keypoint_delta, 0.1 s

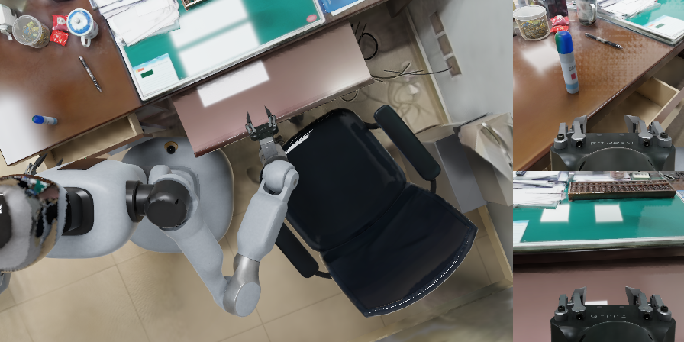R -46 1488 115, -24 66 71, 95 0 33, 56. L -758 1539 -42, 27 62 73, 94 1 -35, 56. Camera 1597, -3 100 -6, 100 3 0

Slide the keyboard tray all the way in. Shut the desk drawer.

R512508495505502498496503495 L515511483496499506485500502
